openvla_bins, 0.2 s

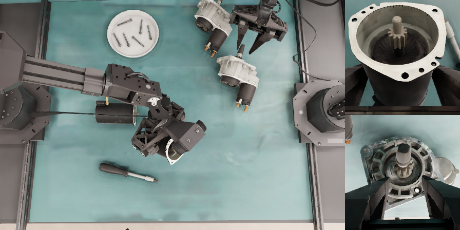R 213 -198 767, -23 62 75, 94 33 2, 33. L -28 77 714, 6 60 80, -65 63 -42, 61. Camera 799, 2 -19 -98

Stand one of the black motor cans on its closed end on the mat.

128 128 128 128 128 128 118 151 125 126 116 159 129 71
